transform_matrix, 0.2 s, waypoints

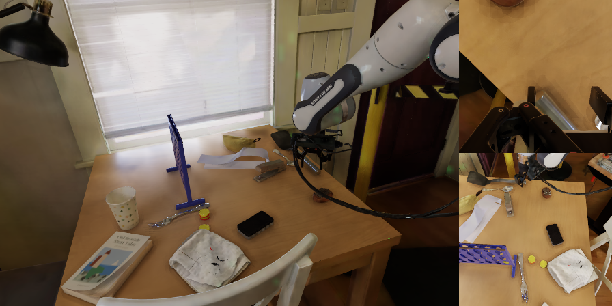R 580 -392 49, -1 -12 -99, 99 10 -2, 61. Camera 418 521 595, 43 -77 -47, -89 -45 -7
matrix: -0.104 0.995 -0.005 0.580 0.987 0.102 -0.123 -0.392 -0.122 -0.018 -0.992 0.049; gripper: 0.061

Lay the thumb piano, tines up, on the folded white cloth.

matrix: 0.033 0.999 -0.007 0.567 0.995 -0.033 -0.094 -0.361 -0.094 -0.004 -0.996 0.052; gripper: 0.066
